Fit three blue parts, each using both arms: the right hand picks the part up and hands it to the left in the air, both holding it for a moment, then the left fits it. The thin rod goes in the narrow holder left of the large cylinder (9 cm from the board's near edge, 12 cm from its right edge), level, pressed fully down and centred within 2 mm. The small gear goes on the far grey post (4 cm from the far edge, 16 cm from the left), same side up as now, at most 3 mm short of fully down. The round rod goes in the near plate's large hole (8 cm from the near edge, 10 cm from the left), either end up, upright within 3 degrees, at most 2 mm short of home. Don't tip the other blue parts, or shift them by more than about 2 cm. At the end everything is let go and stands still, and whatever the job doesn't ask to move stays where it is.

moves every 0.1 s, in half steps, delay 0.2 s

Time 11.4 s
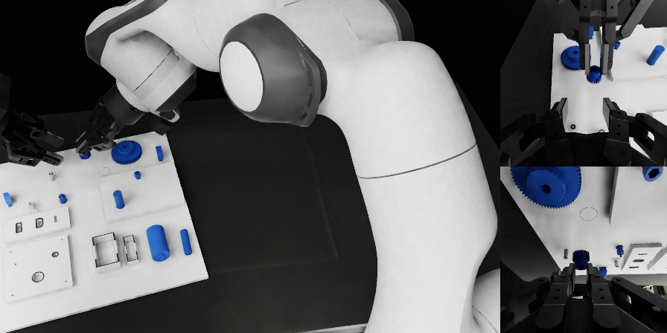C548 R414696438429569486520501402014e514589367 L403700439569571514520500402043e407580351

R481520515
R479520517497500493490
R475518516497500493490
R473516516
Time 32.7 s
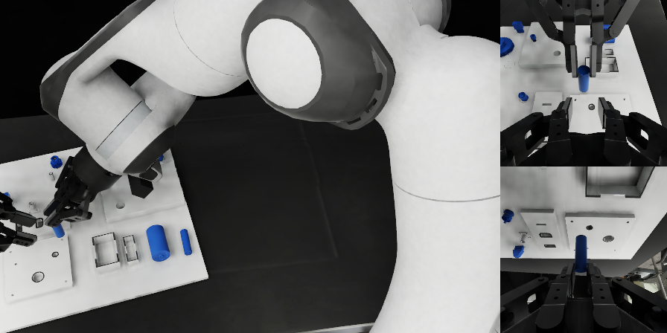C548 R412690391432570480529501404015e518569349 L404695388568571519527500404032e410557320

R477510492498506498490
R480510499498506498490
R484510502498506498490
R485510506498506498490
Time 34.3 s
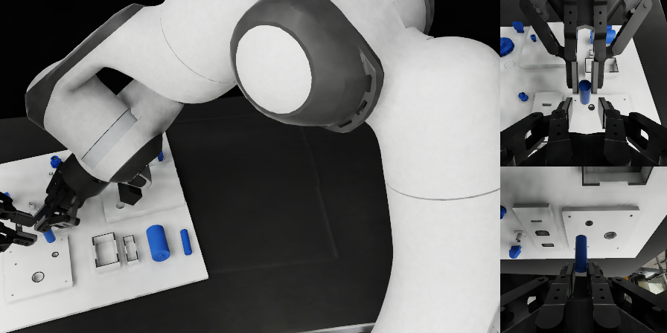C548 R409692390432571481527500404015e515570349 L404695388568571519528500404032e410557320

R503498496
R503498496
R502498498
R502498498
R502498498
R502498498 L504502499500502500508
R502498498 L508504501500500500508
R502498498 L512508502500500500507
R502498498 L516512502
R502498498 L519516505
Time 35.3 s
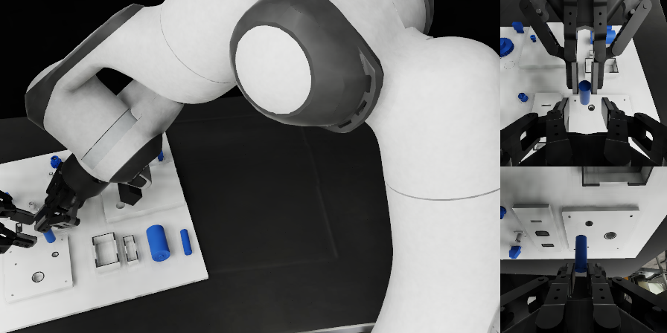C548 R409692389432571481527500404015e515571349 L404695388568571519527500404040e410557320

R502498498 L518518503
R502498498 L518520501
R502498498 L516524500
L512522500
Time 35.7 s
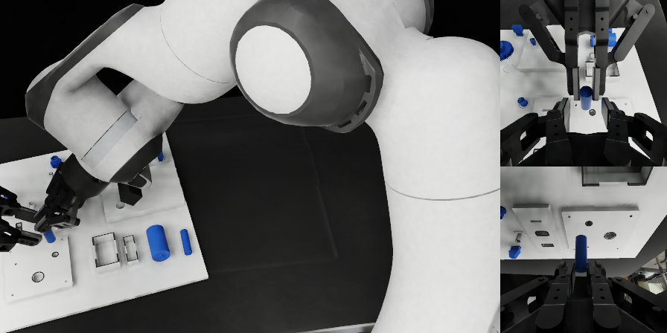C548 R409692389432571481527500404015e515571349 L406695389569570519527500404040e411557321

L508522499
L504520499
L502518498
L502516498
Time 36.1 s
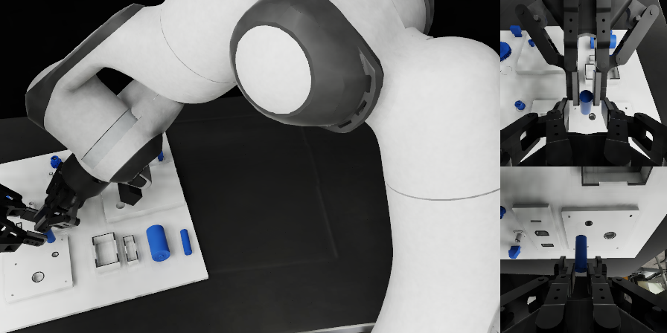C548 R409692389432571481527500404015e515570349 L408696389569570519527499404040e411558322

L502516498
L503514496
L503512494
L501506496
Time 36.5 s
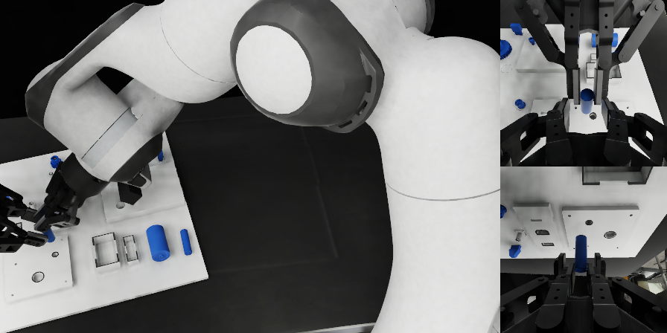C548 R409692389432571481527500404015e516570349 L408697390568571519528499404040e411558322

hold
hold
hold
hold
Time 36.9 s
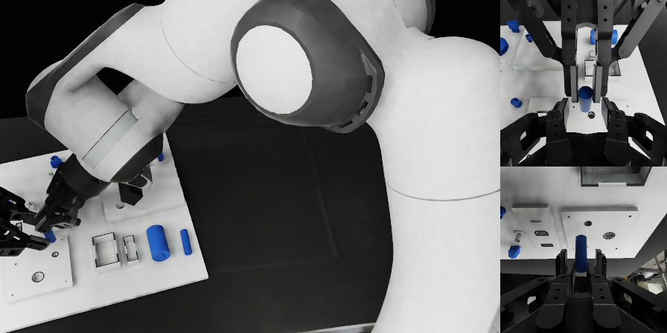C548 R409692389432571481527500404015e516570349 L408698389568571519528499404040e411558323

hold
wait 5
L498498500502500500460
L498498500502500500460
L498498500500500500462
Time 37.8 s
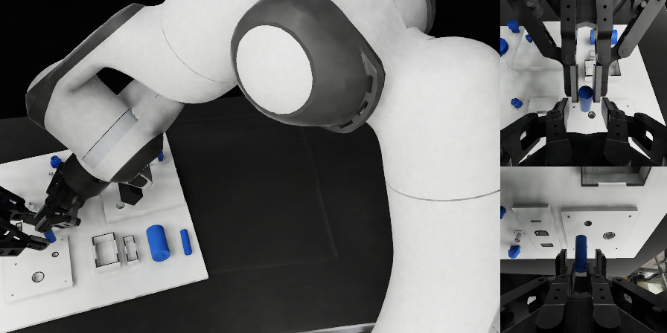C548 R409692389432571481527500404015e516570349 L408698389568571519527500404038e411558323

L498498500500500500478
L498498500500500500485
L498498500500500500485
L498498500500500500485
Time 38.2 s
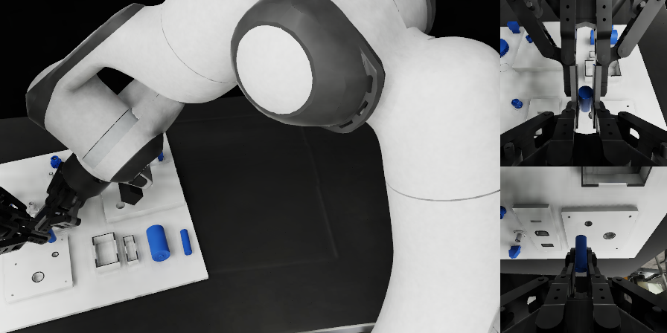C548 R409692389432571481527500404015e516570349 L408698389568571519527500404015e411558323

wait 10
R500500500500500500514
R500500500500500500511
R500498500500500500511
hold
R510490504
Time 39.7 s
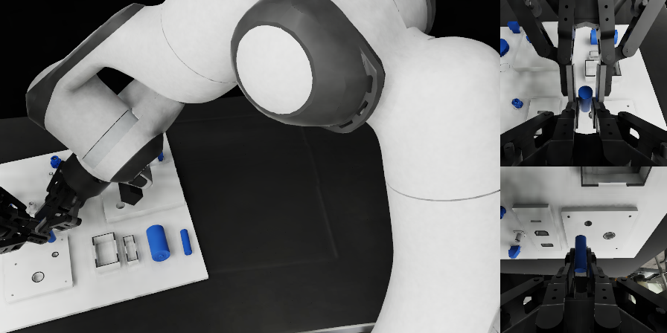C548 R409692389432571481527500404027e516570349 L408698389568571520528500404015e411558323

R517482505 L506500499
R537468510498504498500 L507502495
R554458514499508496500 L505504491
R566466516494520489500 L500508472
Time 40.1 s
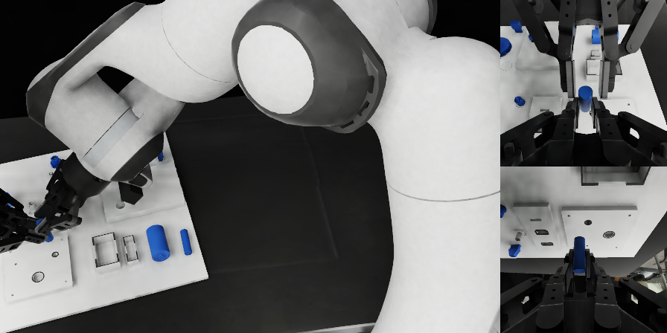C548 R410690389432571481527500404026e517569348 L407698389568571520528500404015e410558322

R571478513491532482500 L495512453
R568494506487540478500 L488518433
R566508504488544476500 L484520419
R562516506486548474500 L484520421
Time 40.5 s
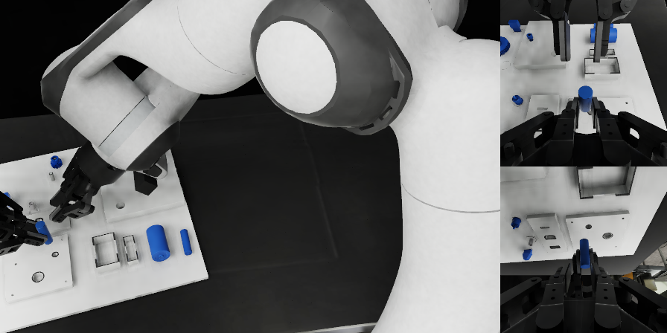C548 R418686392433573486516495401026e520565344 L406699387568571520528501404015e410558322

R560518507486548474500 L489520429
R557518509488550472500 L495516451
R557516509488548472500 L501516468498504502490
R557514509488546472500 L505514481
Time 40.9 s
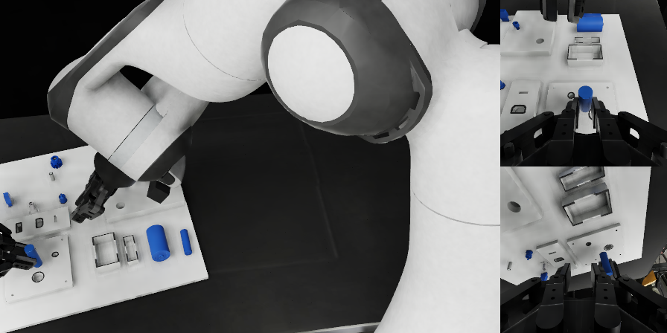C548 R427689393440580495490486401026e521562339 L403702377568570521529501404015e408558321

R557512509490546472500 L504516486
R559512511490546472500 L504518486
R559512511490548472500 L504518486
R557510511490548472500 L504518486
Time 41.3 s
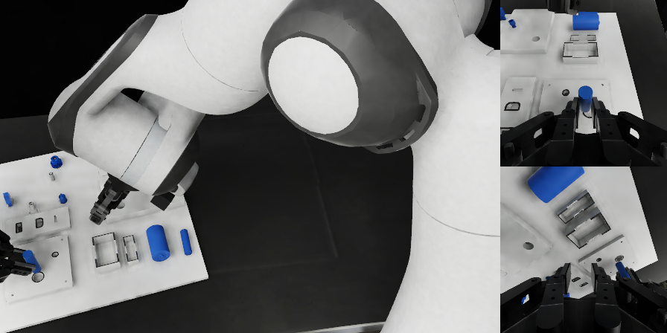C548 R435692394451587501465482408026e521560336 L403703377568570521528501404015e408558321

R555510511490546472500 L504518486
R555510511492546474500 L502518488
R553510508492546474500 L504516488
R554510506492546474500 L503514492
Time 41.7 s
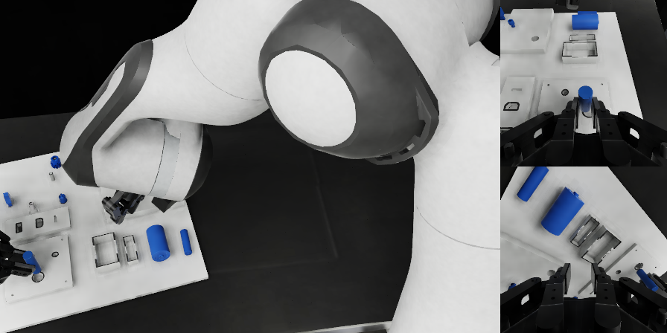C548 R444694396464593505442482421026e521559333 L403703376568571521528501404015e408558321

R552510504490546476500 L503510496
R552510506490546476500 L502506500
R552510506490546476500 L500504502
R551510508490546474500 L497500504
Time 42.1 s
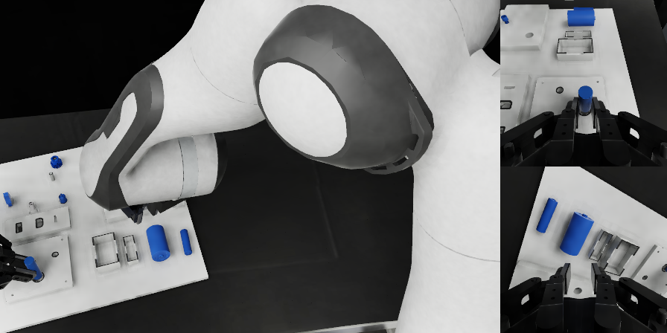C548 R452697397477597506422486439026e521559331 L404705374568571519527500404015e408558322

R549510508490546474500 L497498506
R547510509492544474500 L497498506
R538508514493540477500 L497498506
R524504516497528483500 L497498506
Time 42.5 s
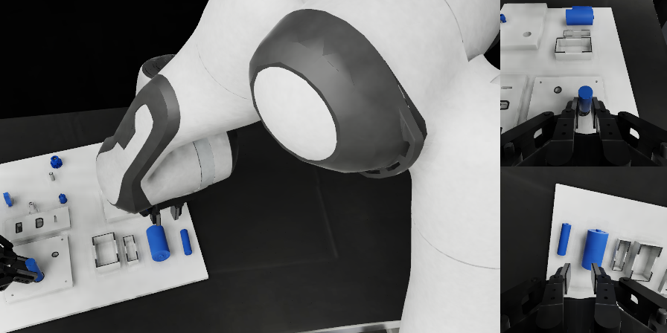C548 R461699397490600502408492460026e520559330 L404705374568571519527500404015e408558322

R511510518500518488500 L497498504
R503516519502512490500
R501522518502508490500
R499526520504506488500e457520503
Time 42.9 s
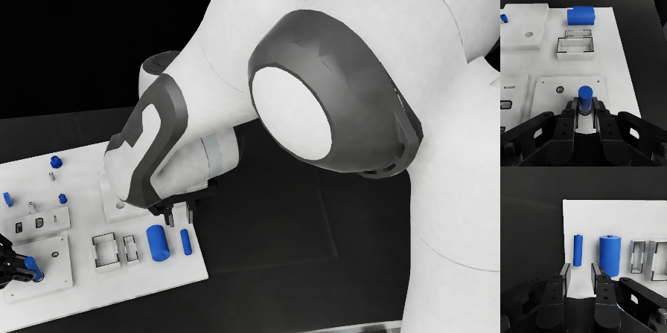C548 R466700397496600499404495473026e520559330 L404705375567571519527500404015e408558322

R497526522504504490500e453520501
R490528523505504491500
R485530520505502495500
R483530520505502495500
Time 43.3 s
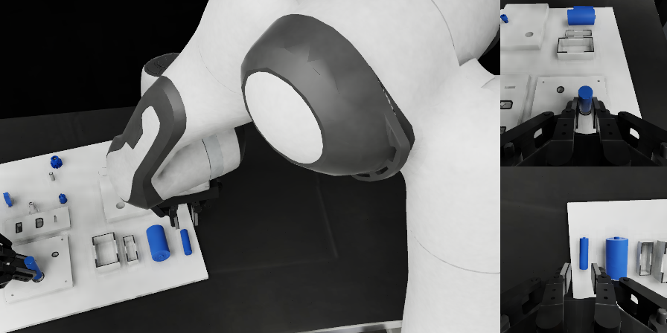C548 R468702397498600498403498476026e519559330 L404705375567571519527500404015e408558322

R482524522
R482520526
R482514526
R482512526
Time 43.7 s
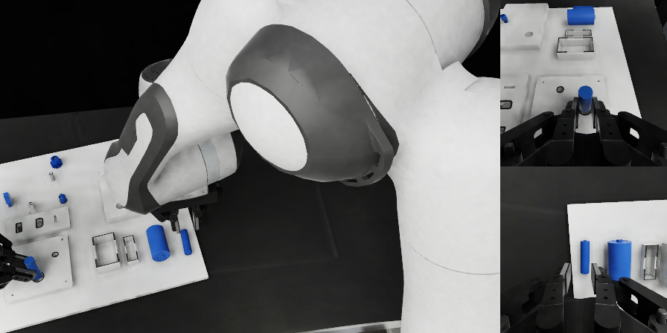C548 R468704396500600498403499476026e517560330 L404705375568571519527500404015e408559322

R482512524
R482512524
R485512520
R488512514
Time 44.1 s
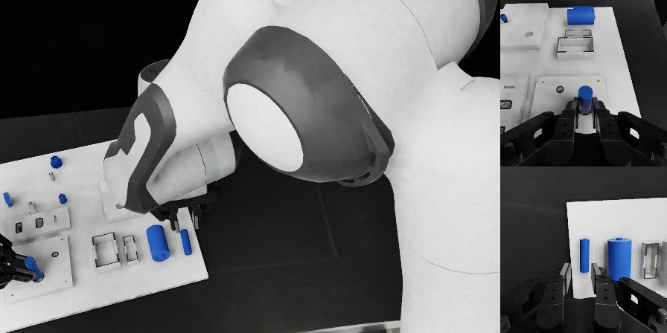C548 R467704397500600499403499476026e515561330 L404705375568571519527500404015e408559322

R493508509
R497504504
hold
R504494499
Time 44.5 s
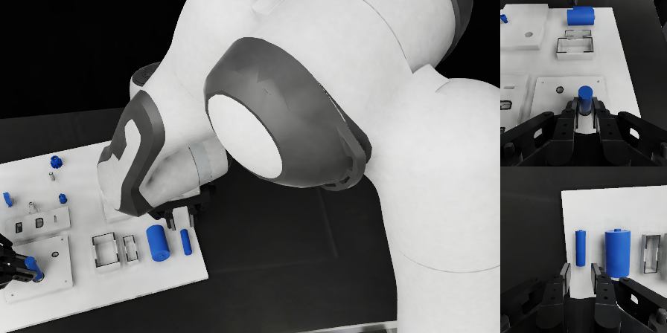C548 R465706400501600501403501476026e513562331 L404705375568571519527500404015e408559322

R505492497
R503492496
R501494494
R501494494
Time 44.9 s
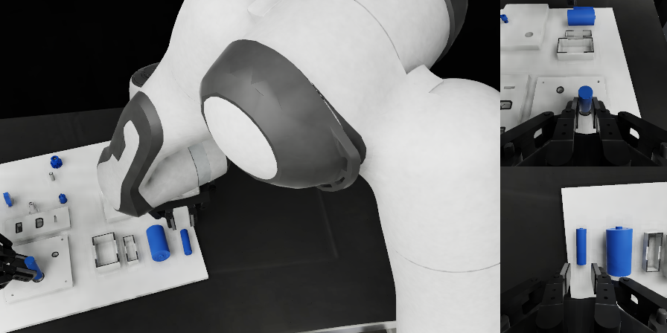C548 R466706400501600501403502477026e512563331 L404705375568571519527500404015e408559322

R501494494
R501494494
R501494494
R501496492
R503498492
R505500493
R505500493
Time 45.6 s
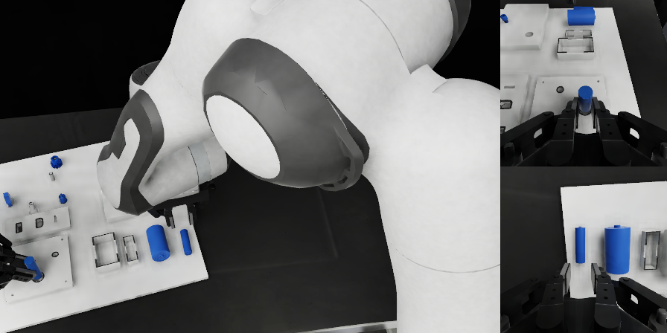C548 R465705400501600501403501477026e513562331 L404705375568571519527500404015e408559322

R503500494
hold
hold
hold
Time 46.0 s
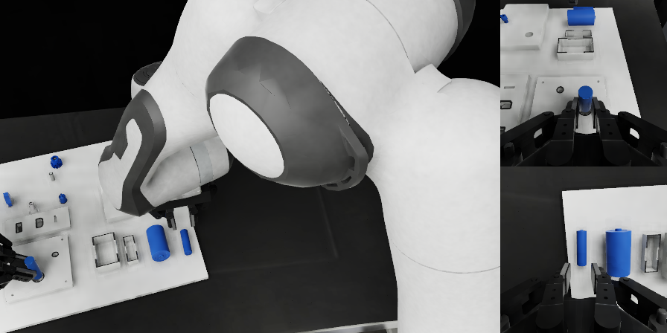C548 R466705399501600501403501477026e513562330 L404705375568571519527500404015e408559322

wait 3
L500502500
hold
L500506500500500502490
L500508500
L500512500
L498514500499498504490
L498514502
L498514502
L497510504
L497510504
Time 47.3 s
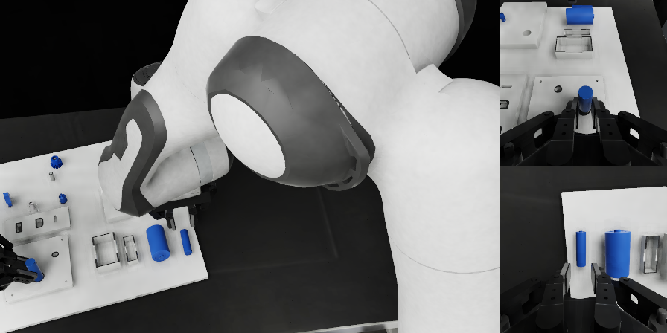C548 R466705399501600500403501477026e513562330 L404706374568571518527499404015e408559323

L497510504
L497510504
L497510504
L497510504
L497510504
L497510504
L497510504
L497510504
L497510504
L497510504
L497510504
L497508504
L497508504
L497504504
L497502504
L497498504
L497496504
L497494504
L497492504
L497492504
L497492504
L497494504
L497494504
L498494502
L498494502
L500494500
L500492500
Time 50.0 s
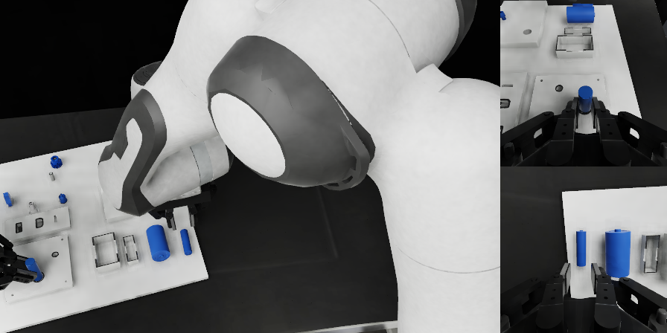C548 R466705399501600500403501476026e513562330 L404706375567572518527499404015e408559323

L500490500
L500490500
L500490500
L500492500
L500492500
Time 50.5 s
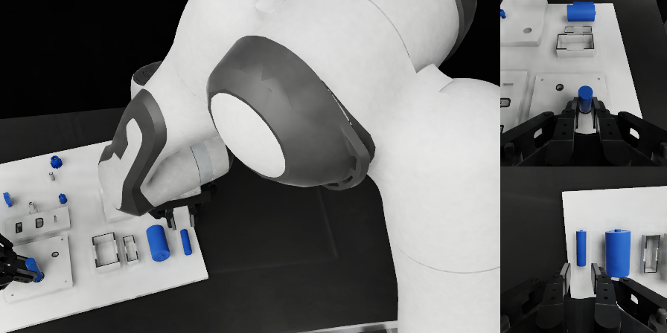C548 R466705399501600500403501476026e513562330 L404706375566573518527499404015e408559322

L504494499
L507498495
L507502495
L507502497
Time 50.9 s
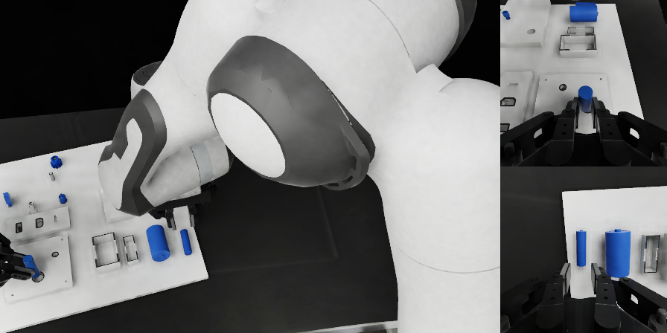C548 R466705399501600500403501476026e513562330 L403705375565573519528500404015e408558321

L504502499
hold
hold
hold
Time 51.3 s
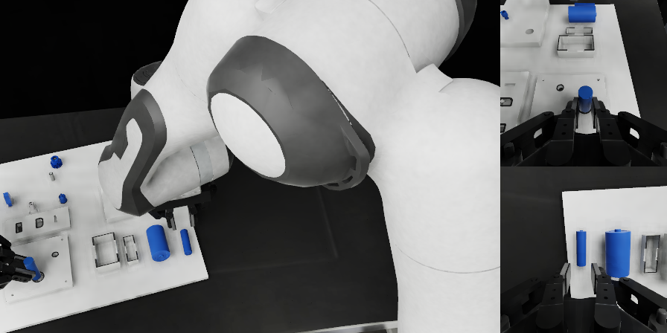C548 R466705399501600500403501476026e513562330 L403705375566573519528500404015e408558321

hold
hold
hold
L500504502
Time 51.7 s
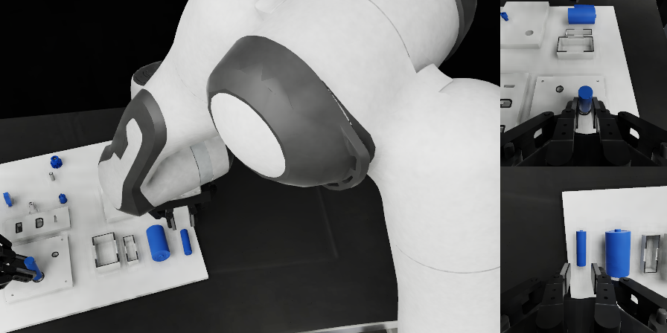C548 R466705399501600500403501476026e513562330 L404705375566572519528500404015e408558321

L500504502
L498508502
L498510502
L498514502502502502490
L498516502
L496518499
L496520499
L494520499
L494518499
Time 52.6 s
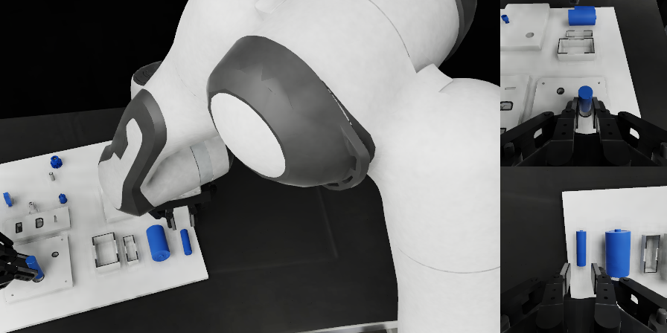C548 R466705399501600500403501476026e513562330 L404705375567572520528501404015e408558321

L494516499
L494516501
L494514501
L494514501
L494512501
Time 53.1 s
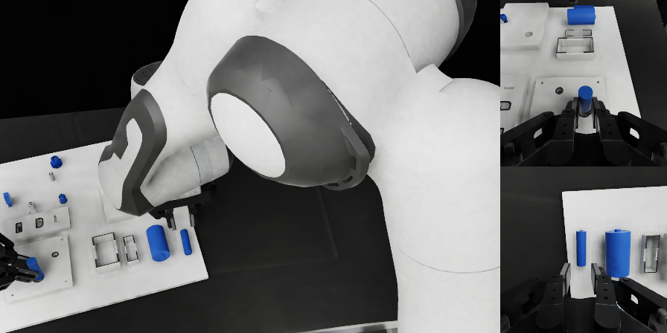C548 R466705399501600500403501476026e513562330 L404706375566572520528501404015e408558322

L494510501
L494510501
L494510501
L494510501
L496510499
L496510499
L496510497
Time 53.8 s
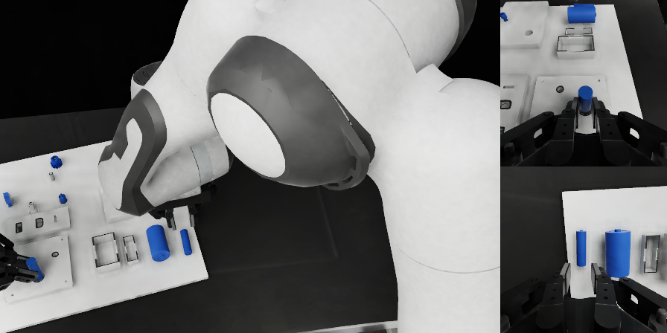C548 R466705399501600500403501476026e513562330 L404706375566572520527501404015e408558322

L496510497
L496510497
L496510497
L496508497
L496506497
L496504497
L496502497
L496498497
L494496497
L495494495
L495494495
L497494495
L497494495
L497494493
L497494493
L497494493
L499494494
L499494494
L499494494
L499494494
L499494496
L501494496
L503494496
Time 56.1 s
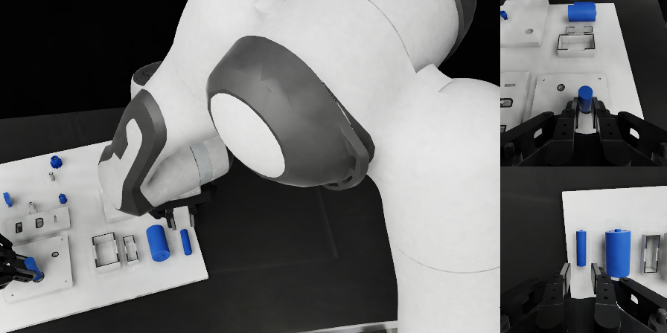C548 R466705399501600500403501476026e513562331 L403706375566573519527501404015e408558322

L504494499
L504494499
L506494499
L506494499
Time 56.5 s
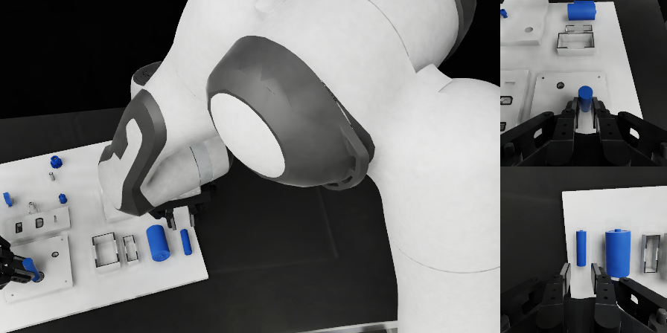C548 R466705399501600500403501476026e513562331 L403706375566573519527500404015e408558322

L506494499
L506494499
L506494501
L504496501
L504496501
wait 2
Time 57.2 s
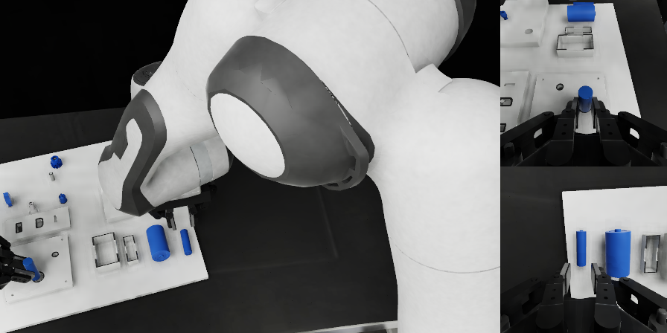C548 R466705399501600500403501476026e513562331 L403705375566573519527501404015e408558321

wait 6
L502502502
L502504502
L500508502
L500510502
L500514502
L500516502
L500518502
L500518502
L500518502
L500518502
L500518502
L497518504
L497516506
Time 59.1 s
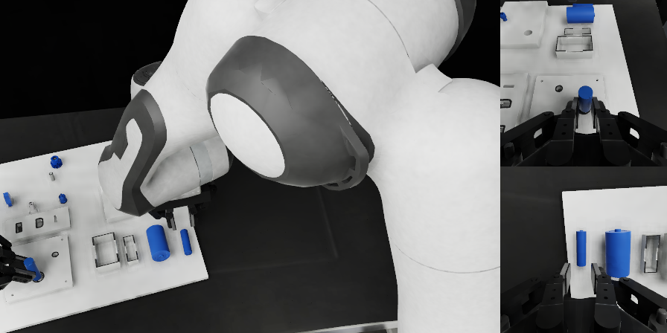C548 R466705399501600500403501476026e513562331 L404705374566573519527500404015e408558321

L497512508
L495510509
L495510507
L495510507
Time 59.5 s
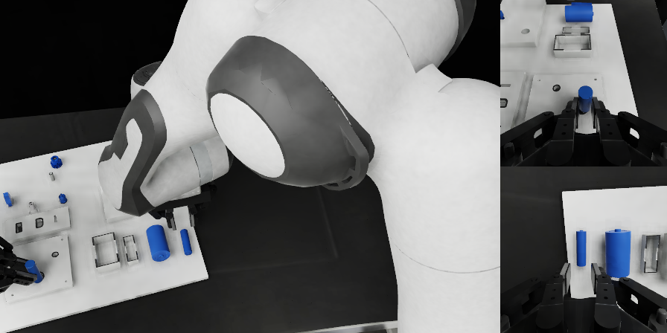C548 R466705399501600500403501476026e513562331 L404706374566573519527500404015e408558322

L495510505
L495510503
L496510501
L494510501
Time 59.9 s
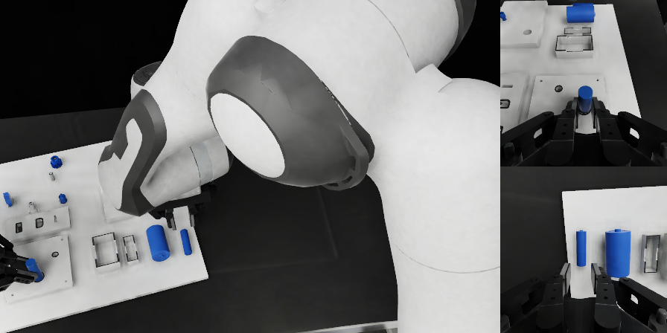C548 R466705399501600500403501476026e513562331 L404706375566572519527501404015e408558322

L494510501
L496510501
L496510501
L494510501
L494510501
L494510501
L494508501
L494506501
L494504501
L494500501
L494498501
L494496501
L494494501
L494492501
L494492501
L494492501
L494492501
L494492501
L496494499
L496494497
L499494496
L499494496
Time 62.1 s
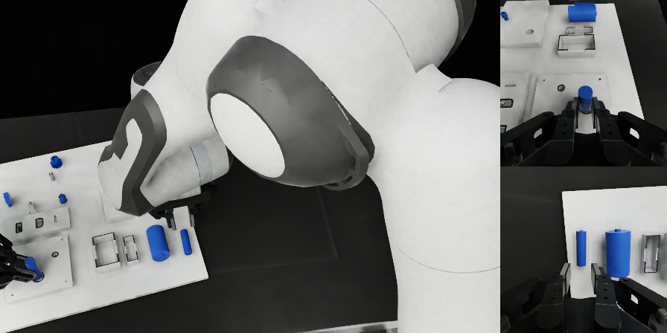C548 R466705399501600500403501476026e513562331 L403706375566573520527501404015e408558322

L499494496
L499494496
L499494496
L498494498
L498494500
L500494500
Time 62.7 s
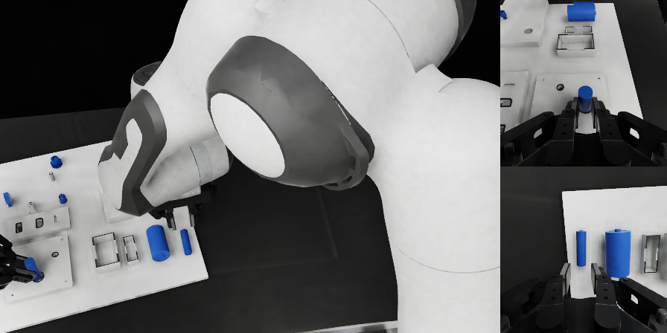C548 R466705399501600500403501476026e513562331 L403706375566573519527500404015e408558322

L500494500
L500496498
L500500498500500498490
L502504498501500496490
L503508496
